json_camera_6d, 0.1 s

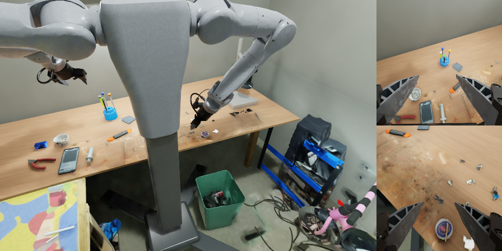R 35 -3 1076, -42 54 73, 52 -52 68, 67. L -508 -185 939, -3 32 95, 100 -6 5, 83. Camera 707, -1 -80 -60
{"right": {"position": [0.035, -0.003, 1.076], "rotation": [-0.748, -0.661, 0.058, 0.515, -0.524, 0.678], "gripper": 0.067}, "left": {"position": [-0.508, -0.185, 0.939], "rotation": [-0.077, -0.945, 0.319, 0.997, -0.065, 0.049], "gripper": 0.083}}

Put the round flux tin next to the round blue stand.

{"right": {"position": [0.054, 0.004, 1.072], "rotation": [-0.755, -0.654, 0.055, 0.508, -0.529, 0.680], "gripper": 0.065}, "left": {"position": [-0.508, -0.185, 0.939], "rotation": [-0.077, -0.945, 0.319, 0.997, -0.065, 0.049], "gripper": 0.083}}
